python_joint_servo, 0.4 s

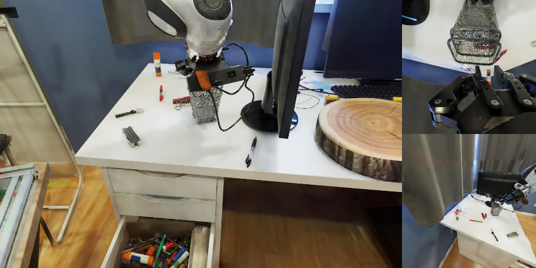R joints 61 32 -30 -116 100 136 -136, 521 431 177, 12 72 -68, -99 4 -13, 31. Camera 310 -314 490, 23 79 -57, 96 -28 0
arm.servo_j([1.056, 0.562, -0.521, -2.030, 1.750, 2.377, -2.381])
arm.gripper.move(0.031)

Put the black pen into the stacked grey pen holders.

arm.servo_j([1.069, 0.495, -0.577, -2.177, 1.796, 2.469, -2.303])
arm.gripper.move(0.042)
